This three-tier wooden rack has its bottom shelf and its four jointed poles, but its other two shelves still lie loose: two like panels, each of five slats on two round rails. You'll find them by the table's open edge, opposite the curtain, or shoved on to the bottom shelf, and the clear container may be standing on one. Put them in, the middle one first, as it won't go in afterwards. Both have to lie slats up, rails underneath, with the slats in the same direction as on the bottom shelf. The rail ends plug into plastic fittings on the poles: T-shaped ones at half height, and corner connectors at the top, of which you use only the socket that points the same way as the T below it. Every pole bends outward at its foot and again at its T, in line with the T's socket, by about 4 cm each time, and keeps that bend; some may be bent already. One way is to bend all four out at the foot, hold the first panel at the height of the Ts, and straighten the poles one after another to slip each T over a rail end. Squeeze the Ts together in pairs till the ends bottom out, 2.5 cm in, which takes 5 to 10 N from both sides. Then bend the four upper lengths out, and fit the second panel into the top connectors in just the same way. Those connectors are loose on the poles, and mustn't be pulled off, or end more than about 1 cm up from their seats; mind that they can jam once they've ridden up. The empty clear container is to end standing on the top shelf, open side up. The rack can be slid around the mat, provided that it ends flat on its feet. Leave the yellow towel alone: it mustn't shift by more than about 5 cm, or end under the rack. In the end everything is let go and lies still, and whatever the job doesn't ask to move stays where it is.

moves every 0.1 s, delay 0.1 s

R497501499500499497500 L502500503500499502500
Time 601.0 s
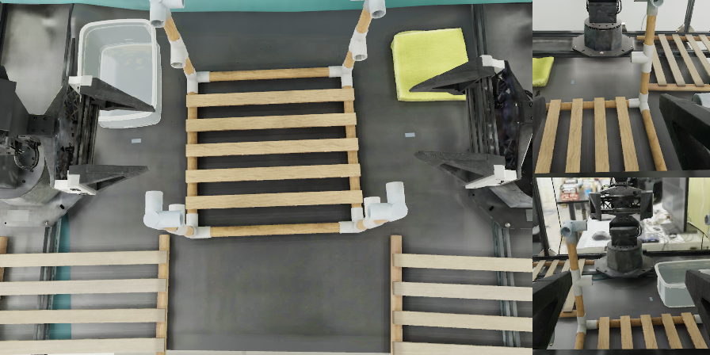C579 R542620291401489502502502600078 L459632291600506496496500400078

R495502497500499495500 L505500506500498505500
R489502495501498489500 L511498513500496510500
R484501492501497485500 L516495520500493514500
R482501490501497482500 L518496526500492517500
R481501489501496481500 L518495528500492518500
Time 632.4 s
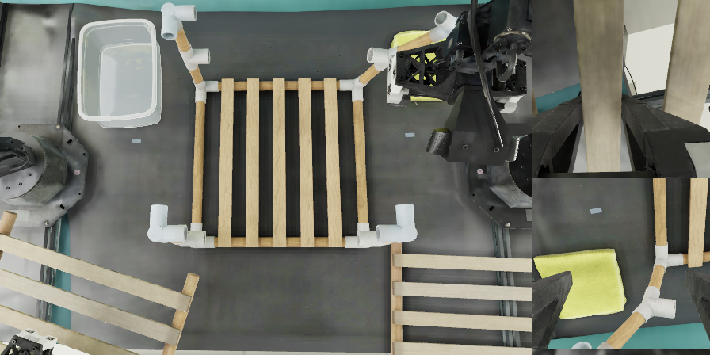C579 R553640300502600500401502512078 L417667211505599509467510406022

R487496472 L514477505502506498490
R488498471499498500500 L516476507502506498490
R487498467 L519473508502508498490
R485499461499497500500 L522468510503509497490
R489499470499497500500 L518475508502505498490
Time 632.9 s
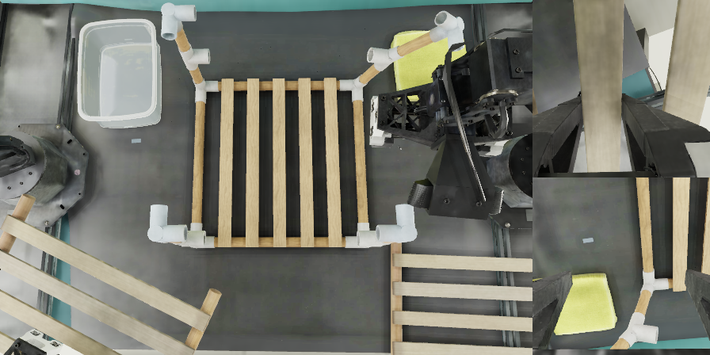C579 R547639286502600499400502509078 L424656214509599512455515412022

R490500471500497500500 L519475509502506498490
R489501467500497501500 L522472511502509498490
R488502464500496501500 L525470513502509497490
R489502464500496501500 L527471515502508497490
R490501465500497501500 L529471517502508498490
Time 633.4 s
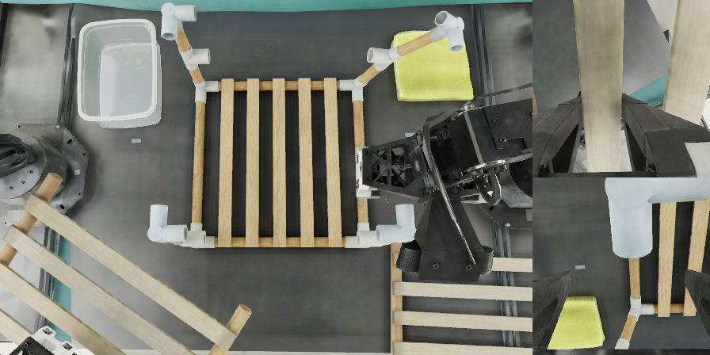C579 R543640272502600499400502505078 L433645218513598515444519419022

R493501475 L522478514501506498490
R496501478500497501500 L524480516501506498490
R499501480 L526480518501508499490
R500500481 L525481517500507499490
R509501486 L528482520500506499490
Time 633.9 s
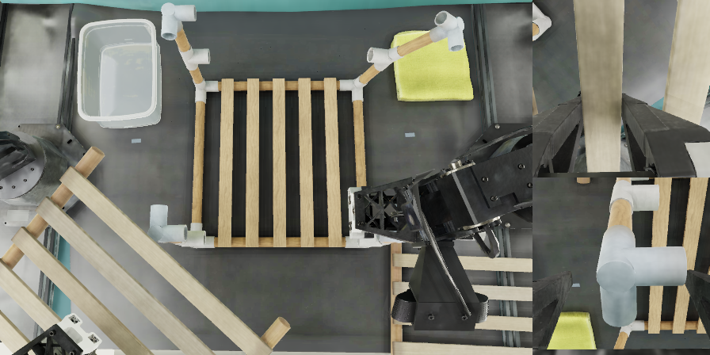C579 R541641262502600500400502502078 L444637225515598515435521427022

R517502491500499501500 L530483522500508499490
R524504493 L532482524500508499490
R529506496 L534483526500508499490
R534509498 L533485527500508500490
R536509500 L533487527500508500490
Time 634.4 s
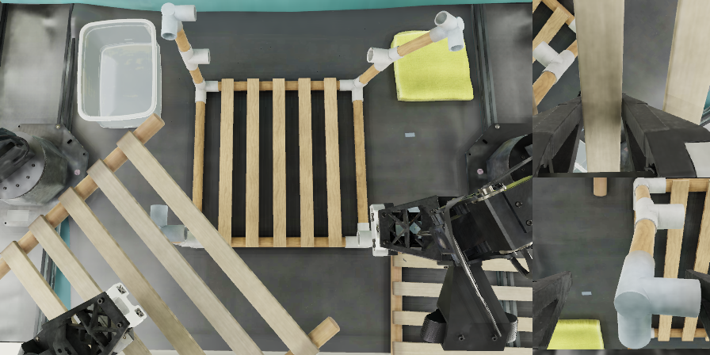C579 R551643259501600500400501501078 L457630235516598514424521438022

R526508501 L524493518500505500490
R526510501 L524495517500506500490
R529514501 L527495519500508501490
R534516500 L532494525500509501490
R525513499 L524497520500505500490
